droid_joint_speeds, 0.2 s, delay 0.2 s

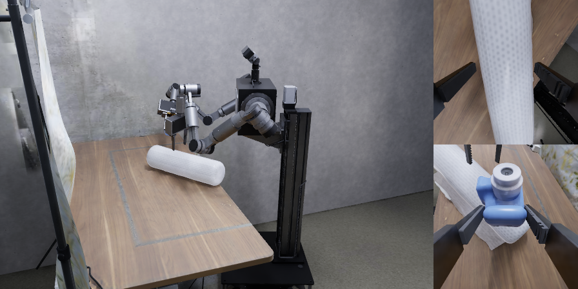R joints 151 -93 -80 -70 51 118 -79, 534 -82 203, 3 80 -59, 95 16 27, 48. L joints -138 -111 135 -103 -35 133 -36, 467 82 169, 9 -20 -98, -63 -77 10, 75. Torso joints 642. Base. Head 0 46. Camera 254 1910 841, 1 -94 -34, -100 -1 0

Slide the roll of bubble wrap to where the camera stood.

[0.03, 0.03, 0.03, 0.06, -0.03, 0.08, 0.15, 0.93, -0.03, 0.03, 0.10, 0.08, -0.06, -0.03, -0.13, 0.19, 0.000, 0.000, 0.000, 0.00, 0.00, 0.00]
